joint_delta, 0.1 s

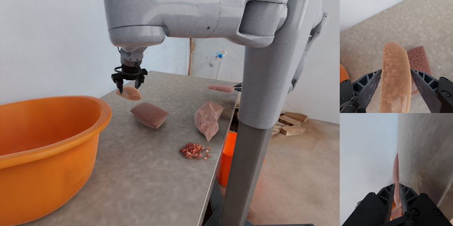R joints -95 -5 11 -93 147 -3 72, 243 -317 89, 83 54 -14, -12 -7 -99, 8. L joints -8 -19 21 -111 -123 45 38, 443 260 178, 40 -8 -91, -21 -98 0, 61. Camera -205 701 486, 60 -64 -47, -73 -68 0

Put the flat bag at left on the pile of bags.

R523568521382478486436492 L500500500500500500500460
